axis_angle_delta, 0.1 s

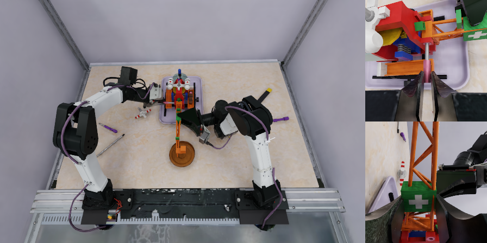R 336 14 79, -24 97 1, 1 -1 100, 44. L 410 94 110, 14 -86 -48, -95 3 -31, 11. Camera -114 -18 855, 49 2 -87, 0 -100 -2

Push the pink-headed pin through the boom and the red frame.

right position: 0.0 0.0 0.0; gripper: 0.0
left position: 0.0 -0.9 -0.1; rotation: -0.30 0.45 -0.84 0.5; gripper: 0.0
